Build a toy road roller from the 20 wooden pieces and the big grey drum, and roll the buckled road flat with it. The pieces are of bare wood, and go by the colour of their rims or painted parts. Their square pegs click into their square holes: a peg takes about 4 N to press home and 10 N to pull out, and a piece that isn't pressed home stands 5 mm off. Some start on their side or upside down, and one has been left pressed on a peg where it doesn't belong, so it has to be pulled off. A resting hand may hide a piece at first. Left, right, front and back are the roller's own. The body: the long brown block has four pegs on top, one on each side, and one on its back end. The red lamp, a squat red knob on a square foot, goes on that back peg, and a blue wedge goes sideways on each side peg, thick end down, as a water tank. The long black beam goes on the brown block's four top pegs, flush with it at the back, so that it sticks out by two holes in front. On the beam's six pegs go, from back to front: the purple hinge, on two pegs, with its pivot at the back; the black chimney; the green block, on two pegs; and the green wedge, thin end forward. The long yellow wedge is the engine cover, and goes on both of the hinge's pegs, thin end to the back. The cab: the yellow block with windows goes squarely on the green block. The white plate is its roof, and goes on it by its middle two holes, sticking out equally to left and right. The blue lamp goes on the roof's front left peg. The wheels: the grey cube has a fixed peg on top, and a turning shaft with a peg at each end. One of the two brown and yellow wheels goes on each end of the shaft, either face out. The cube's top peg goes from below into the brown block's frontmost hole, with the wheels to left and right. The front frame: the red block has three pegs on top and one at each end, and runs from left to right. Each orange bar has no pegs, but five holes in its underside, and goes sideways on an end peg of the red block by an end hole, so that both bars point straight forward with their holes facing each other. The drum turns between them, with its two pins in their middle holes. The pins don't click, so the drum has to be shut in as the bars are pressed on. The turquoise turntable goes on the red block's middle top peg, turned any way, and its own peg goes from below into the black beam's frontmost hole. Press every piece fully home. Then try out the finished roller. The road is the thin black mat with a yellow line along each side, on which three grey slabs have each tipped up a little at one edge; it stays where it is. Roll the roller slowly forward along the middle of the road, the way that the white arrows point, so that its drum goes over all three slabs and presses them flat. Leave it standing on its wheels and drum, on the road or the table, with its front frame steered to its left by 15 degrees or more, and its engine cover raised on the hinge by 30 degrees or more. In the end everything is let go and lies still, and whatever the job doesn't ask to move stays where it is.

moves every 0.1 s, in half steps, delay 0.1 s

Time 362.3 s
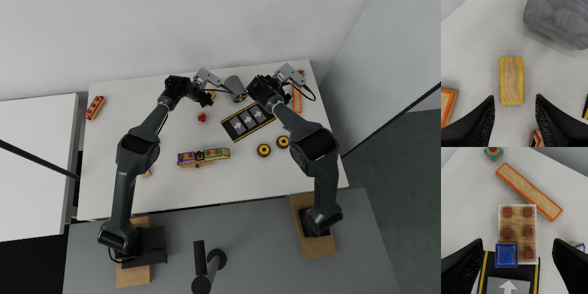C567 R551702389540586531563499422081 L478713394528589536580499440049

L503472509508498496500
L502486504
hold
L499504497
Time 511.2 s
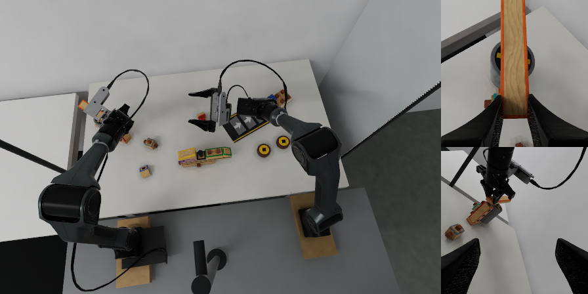C567 R471674359401507516507431572088 L400692353455581538550487586031

L491510496474498495490
L490512493473496494490
L493526486476496496490
L497538479478496497490
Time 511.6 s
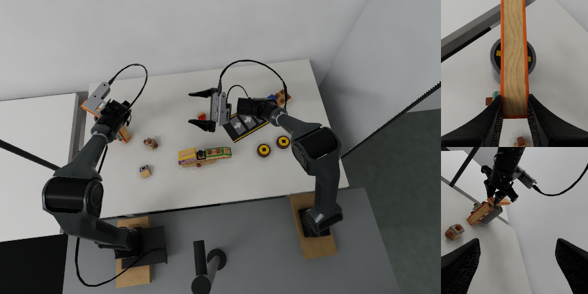C567 R471674359401507516507431572088 L400692354457586530550495586031

L495542478482496498490
L497550476481494497490
L499556473479494496490
L498560470478494497490
L499564468476494496490
L499568466476494496490
L498568467477496502490
L498568467478498505490
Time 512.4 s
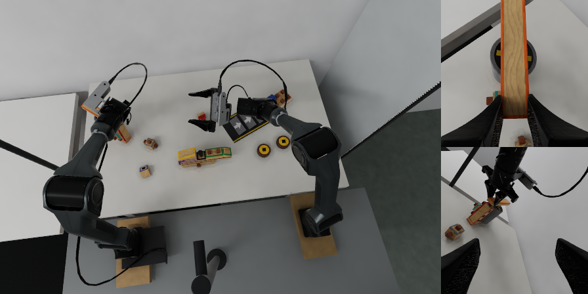C567 R471674359401507516507431572088 L400692354457586529550495586031

L496568466481494500490
L494568465482490491490
L494568462474490488490
L491566456468490486490
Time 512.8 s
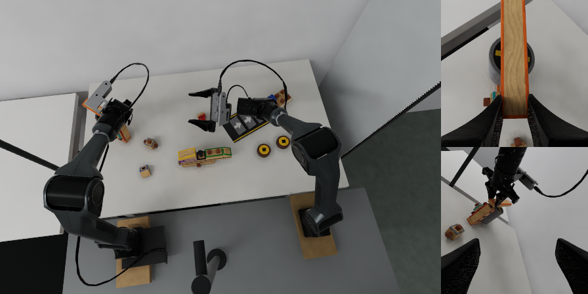C567 R471674359401507516507431572088 L401692355458585533551492586031

L490564450461494494490
L490564450457498503490
L490566450463494509490
L491566451471488512490
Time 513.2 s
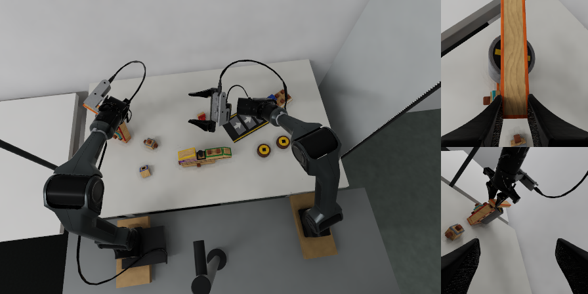C567 R471674359401507516507431572088 L401692355459587529551495586031

L490566453475488505490
L489566455476490496490
L489566455476492493490
L489566455474492495490
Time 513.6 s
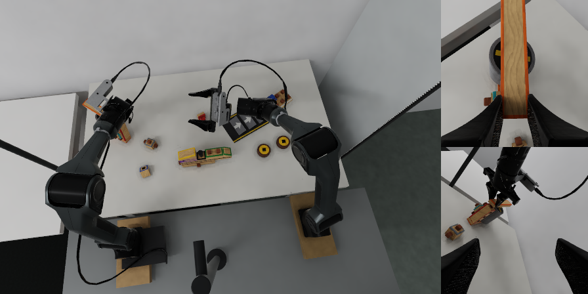C567 R471674359401507516507431572088 L402692356457585530551495586031

L487566451473492497490
L487566451473492497490
L485566450473490497490
L486566448471490497490
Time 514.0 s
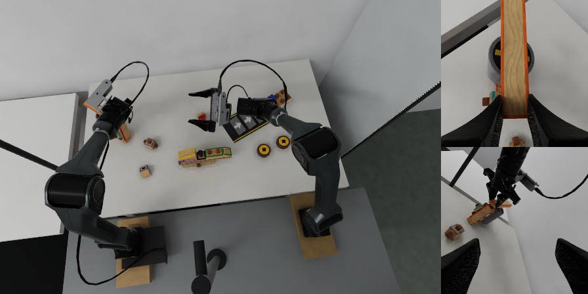C567 R471674359401507516507431572088 L402692356458585531551493586031

L486566448471490497490
L486566448471490497490
L490546465479494498490
L496526481488498499490
L499510494494500501490
L503492507503502502490
L500494500500500500490
L496494492496498499490
L496484492
L497474493
L498476496
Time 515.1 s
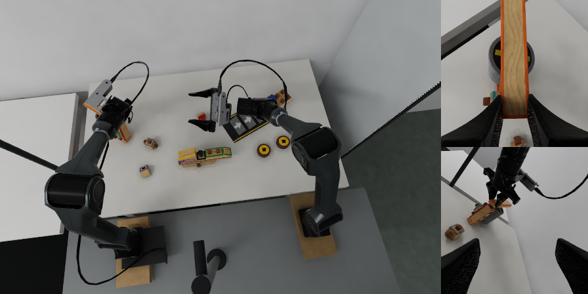C567 R471674359401507516507431572088 L401692355458586530551495586031

L499478502
L500478507
L500478507506498499490
L500478507506498499490
